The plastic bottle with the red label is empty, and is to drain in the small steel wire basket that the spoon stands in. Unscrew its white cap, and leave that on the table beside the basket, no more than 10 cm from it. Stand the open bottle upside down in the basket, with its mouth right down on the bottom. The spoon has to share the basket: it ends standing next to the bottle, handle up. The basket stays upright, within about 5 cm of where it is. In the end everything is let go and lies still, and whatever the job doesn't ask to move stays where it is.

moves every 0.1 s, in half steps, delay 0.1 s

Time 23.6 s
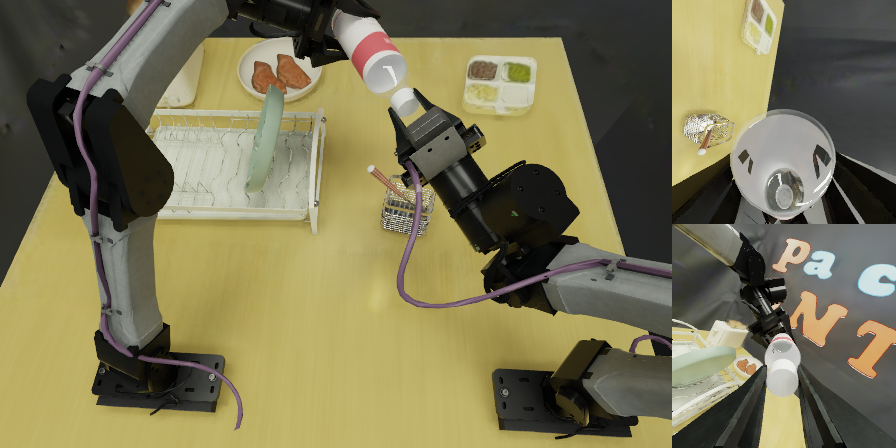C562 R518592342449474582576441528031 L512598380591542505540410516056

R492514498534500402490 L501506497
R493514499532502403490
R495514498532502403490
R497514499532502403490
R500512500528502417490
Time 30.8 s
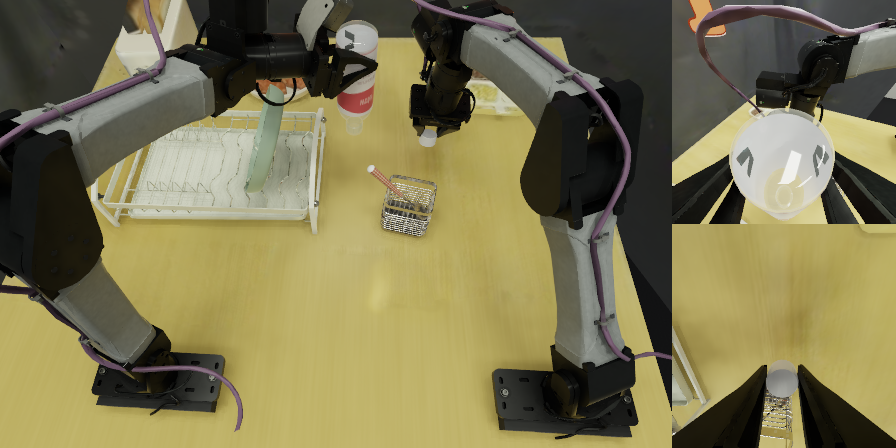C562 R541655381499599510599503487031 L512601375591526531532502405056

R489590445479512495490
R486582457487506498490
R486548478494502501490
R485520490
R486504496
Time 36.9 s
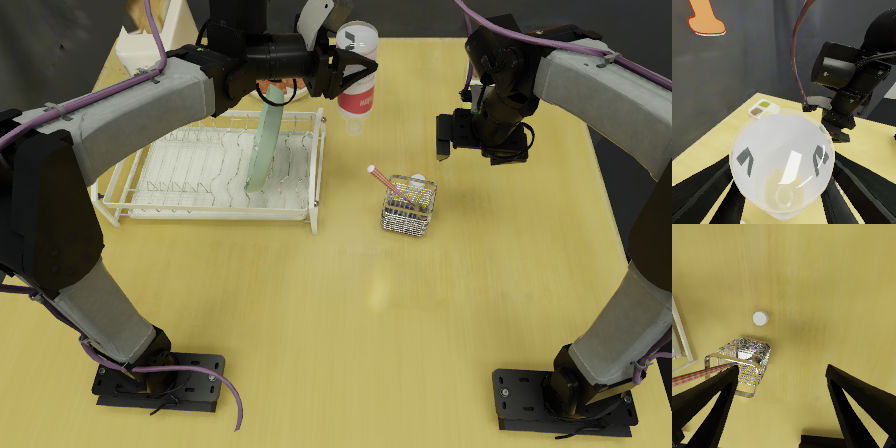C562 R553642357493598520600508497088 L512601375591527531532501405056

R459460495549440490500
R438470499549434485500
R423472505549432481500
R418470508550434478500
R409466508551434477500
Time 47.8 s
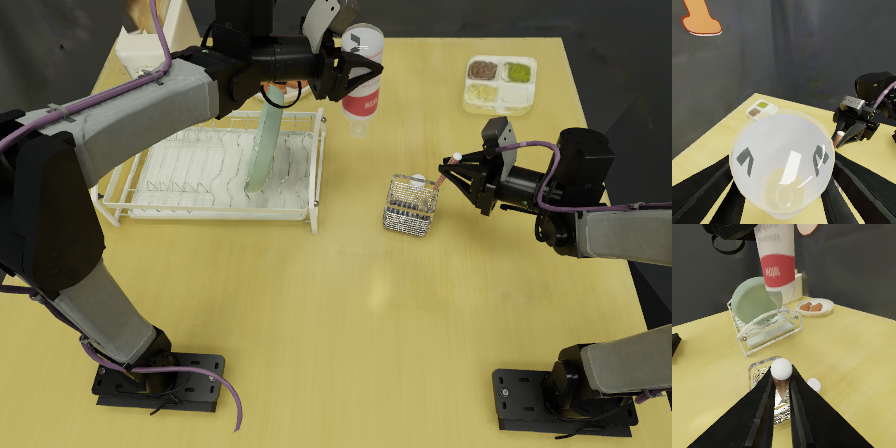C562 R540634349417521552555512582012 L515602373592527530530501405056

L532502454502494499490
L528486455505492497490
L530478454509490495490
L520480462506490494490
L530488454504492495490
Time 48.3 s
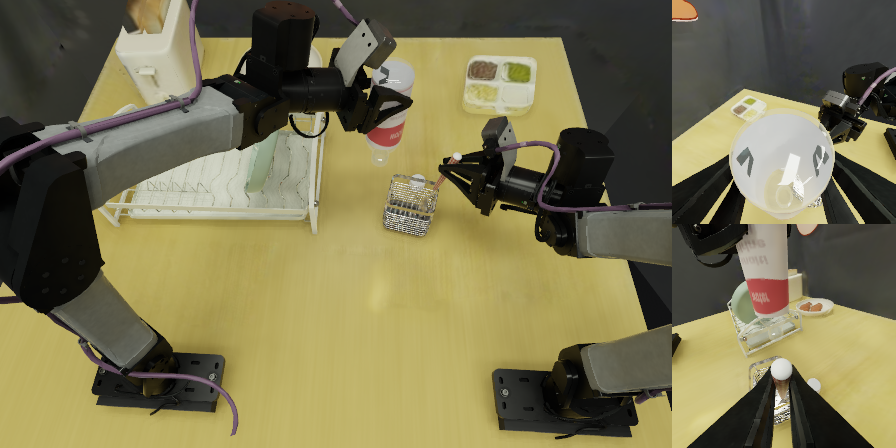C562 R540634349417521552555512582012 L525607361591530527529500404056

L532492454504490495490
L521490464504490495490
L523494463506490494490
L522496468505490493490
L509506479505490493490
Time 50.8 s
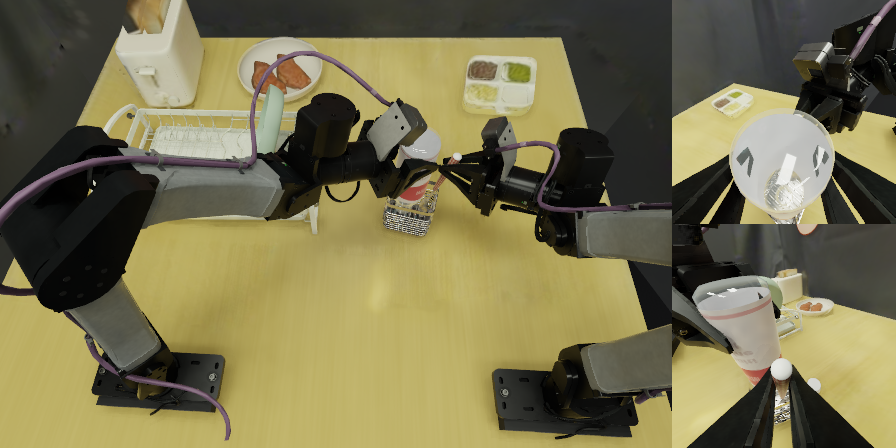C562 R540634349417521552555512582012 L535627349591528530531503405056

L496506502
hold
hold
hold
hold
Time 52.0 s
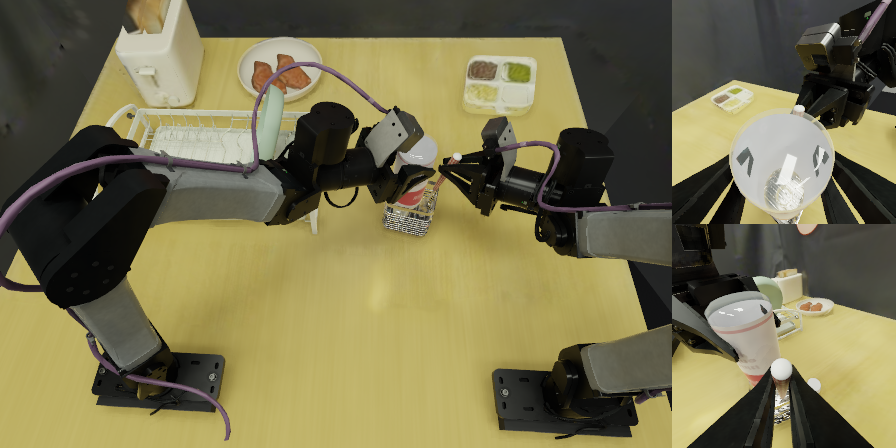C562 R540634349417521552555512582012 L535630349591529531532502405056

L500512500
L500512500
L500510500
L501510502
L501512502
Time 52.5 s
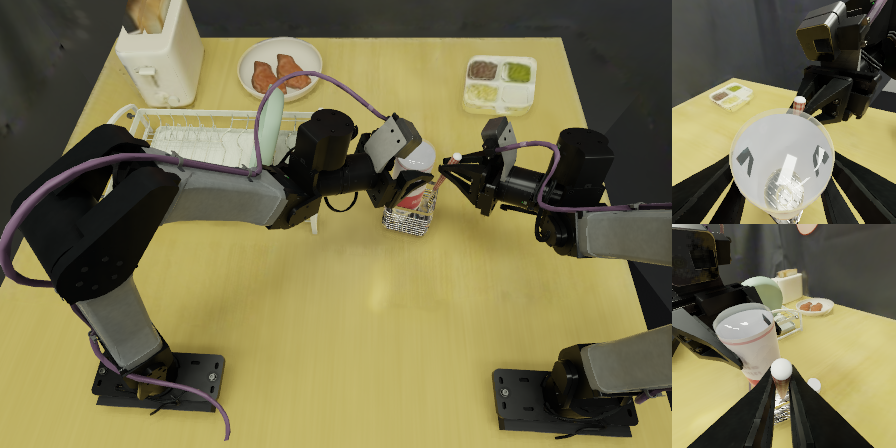C562 R540634349417521552555512582012 L534633348591529531532502405056

L501510502
L500512500
L500510500
L500508500
L500514500
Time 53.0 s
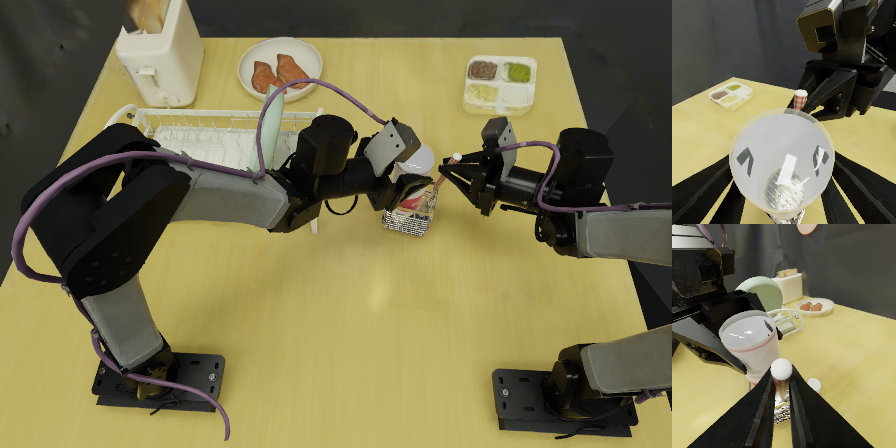C562 R540634349417521552555512582012 L534636349591528531532502405056

L500520500
L500522500
L497528499
L500500500500500500490
hold
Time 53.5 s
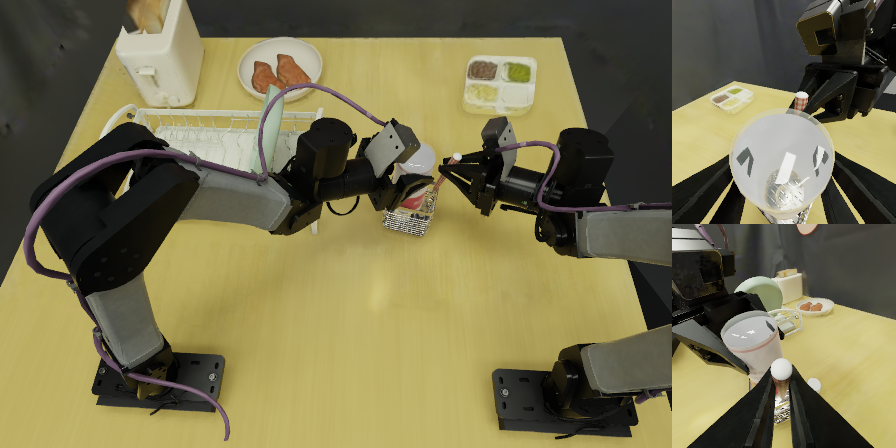C562 R540634349417521552555512582012 L535635349592525532532503405056

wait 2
L500508500
L500514500
L500518500
L500524500
L500530500
L499536498
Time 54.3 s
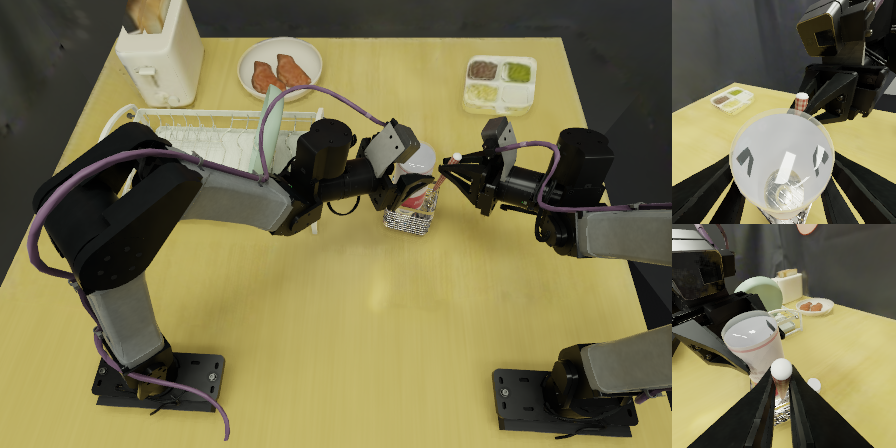C562 R540634349417521552555512582012 L535635349592523532532504405056

L496542497
L495548496497500506490
L495554496495500507490
L495560496493500508490
L494560494490500512490
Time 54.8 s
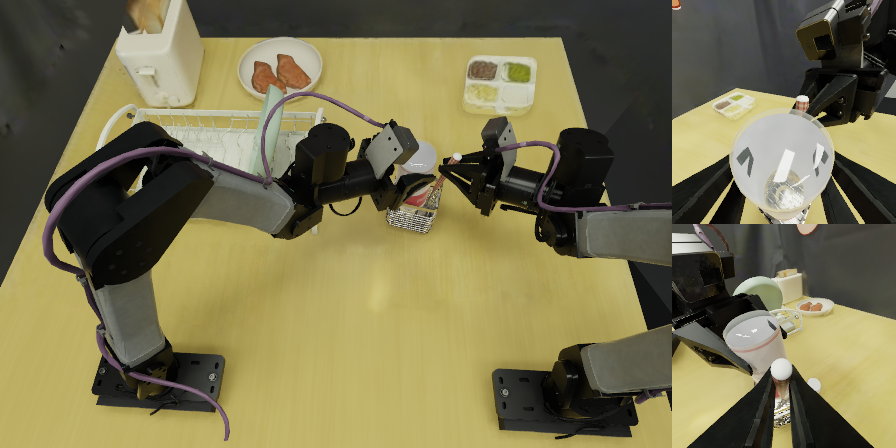C562 R540634349417521552555512582012 L536635350593518533532506405056

L492560493490500515490
L492562493488500516490
L492560493488500516490
L492560493488500516490
L494560492488500516490
L500500500500500500490
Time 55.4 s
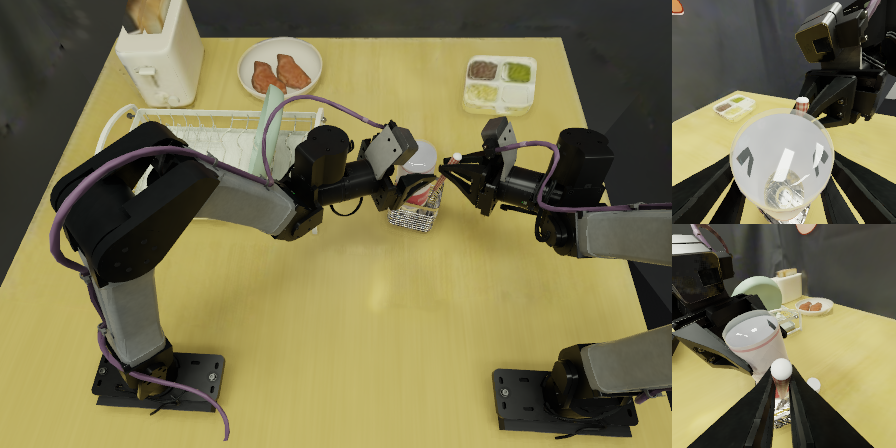C562 R540634349418521553556512582012 L536635350593517533532506406056

hold
hold
hold
R500500500500500500524 L500502500500500500521
R500498500500500500524 L500502500500500500521
R500498500500500500519 L500500500500500500514
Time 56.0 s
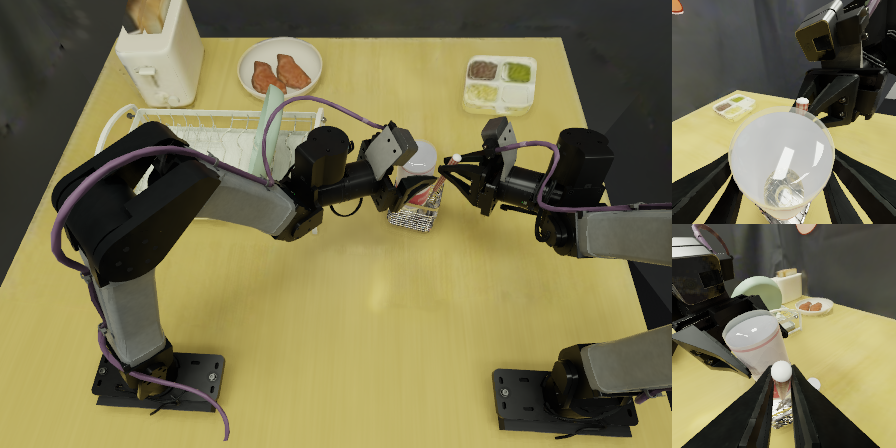C562 R540634349418521553556512582025 L536637350593518533532506406069

L501482502
L504472503506500494500
L504472503506500494500
R512494493 L486468496506500494500
R524486485 L470464491506500494500
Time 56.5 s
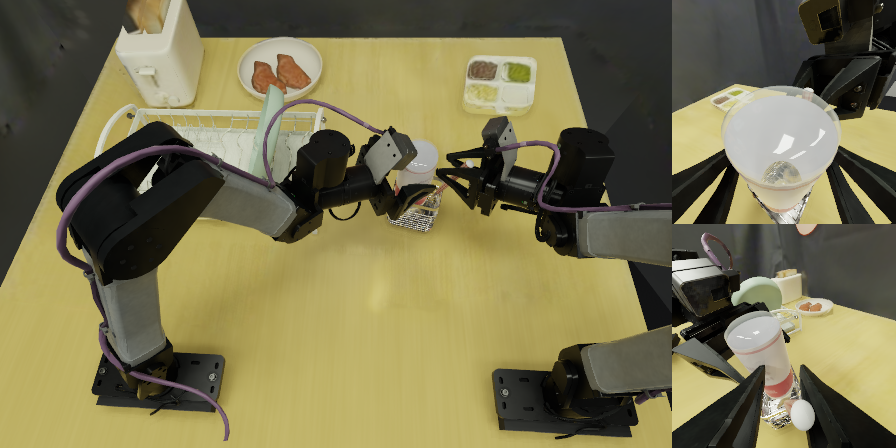C562 R540634349418521553556512582035 L535639350592521533533505406076

R542476473 L447456481506500494500
R547476466 L437448479508500494500
R534490466496496500500 L450452483507502492500
R525500466491494500500 L459460483506504494500
R522506468491494500500 L466470482504504495500
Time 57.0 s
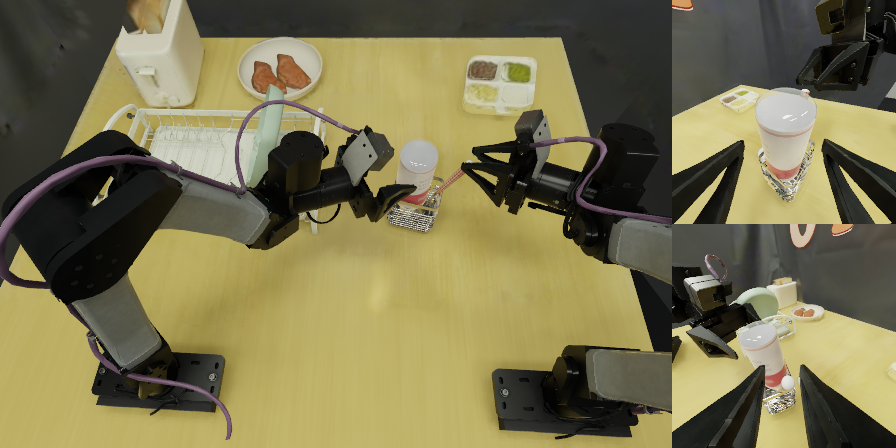C562 R549627346419518556558510581035 L526634347592519535534505406076

R521502471493494499500 L465474480505504497500
R519498476495496498500 L468472483505504497500
R513500482496494500500 L475476486505504497500
R510498485497494499500 L480482488
R510494490 L480486488
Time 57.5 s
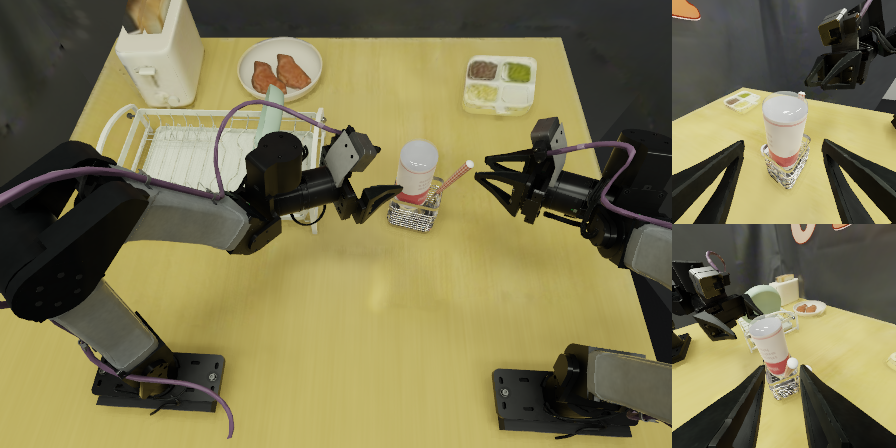C562 R553627342418520554557513581035 L520631344592517535534505406076

R511486492 L480488488
R512482493 L480484488
R512484493 L480484488
R506488494 L485488490
R501492497 L490490494
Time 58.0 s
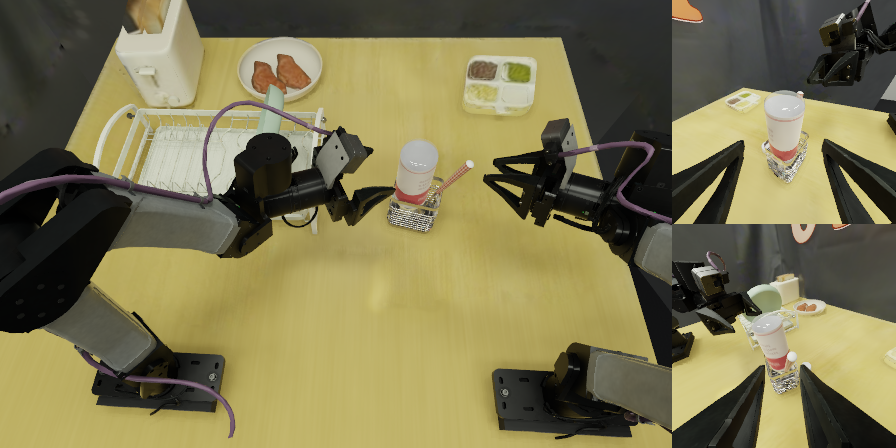C562 R556626340418521554557513581035 L517630343592517535534505406076

R500492500 L494494494
R501492502 L495494496
R499490503 L495494496
R500490504 L495494496
R502492504 L495494496
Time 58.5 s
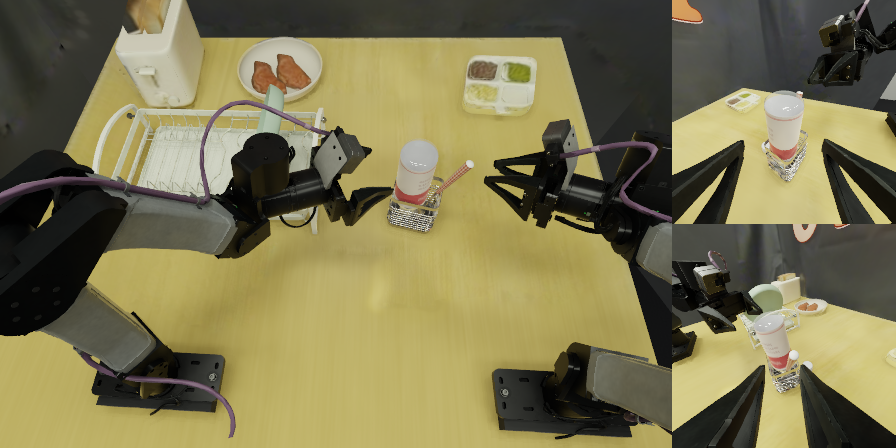C562 R555625340418521553556513582035 L517630343592517534534505406076

L498494496
hold
hold
hold
hold
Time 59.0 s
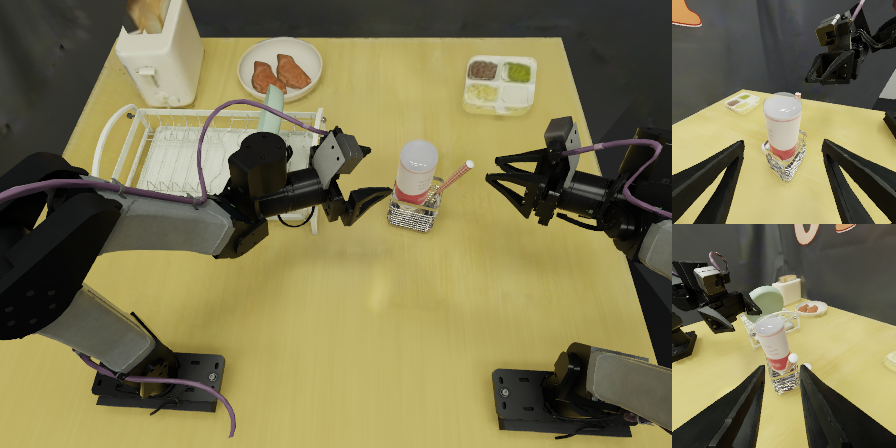C562 R556624340417521552555512583035 L516629342593517533533506406076

hold
hold
hold
hold
hold
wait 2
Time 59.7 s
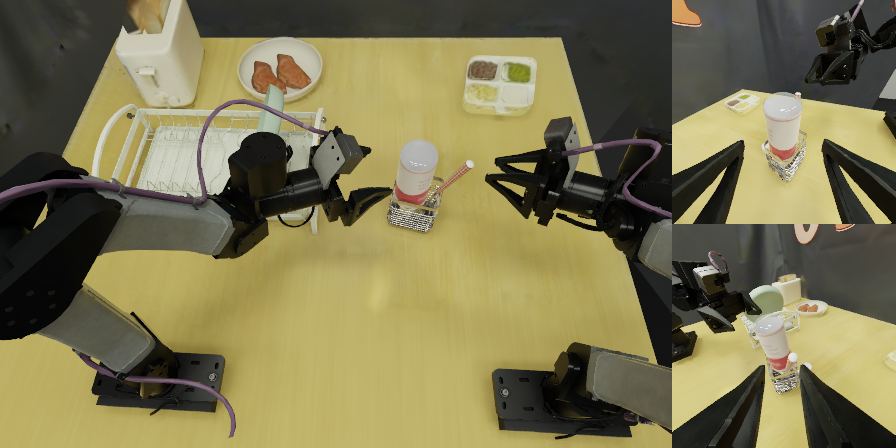C562 R556625340417521552555512583035 L516629342593517533533506406076

hold
hold
hold
hold
hold
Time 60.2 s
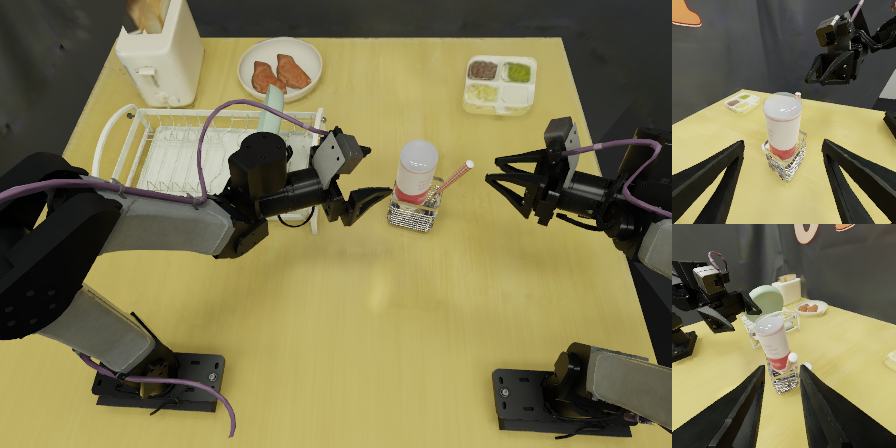C562 R556625340417521552555512583035 L516629342593517533533506406076

done
